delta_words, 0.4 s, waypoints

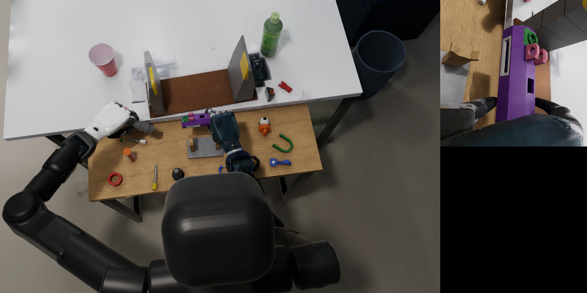R -54 1103 472, -60 66 45, -15 -65 74, 40, tips -20 92 158, -25 152 172, -25 101 110, -42 106 103, -57 111 98. L -295 1108 463, 40 89 21, 57 -42 70, 25, tips 7 93 165, 4 134 179, 26 102 112, 42 102 104, 58 110 101. Camera 1219, -1 95 33, 100 1 0

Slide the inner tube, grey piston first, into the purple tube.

R right 12 down 38 near 46 tipaway 6 tipleft 1 close 40t500500500i500500500 L right 50 down 20 near 30 tipnear 8 ccw 7 tipright 23 close 25i500500500
